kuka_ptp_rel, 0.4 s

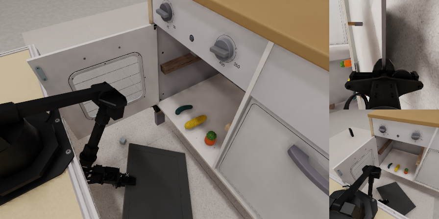R joints 14 113 16 39 -94 -65, 187 -61 93, 78 -46 -41, -36 21 -91, 6. Camera 151 -314 742, 35 54 -76, 84 -54 0

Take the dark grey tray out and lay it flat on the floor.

PTP_REL {A1 -0.24, A2 0.10, A3 -2.72, A4 -1.00, A5 6.63, A6 -0.75}
GRIP(47.1)
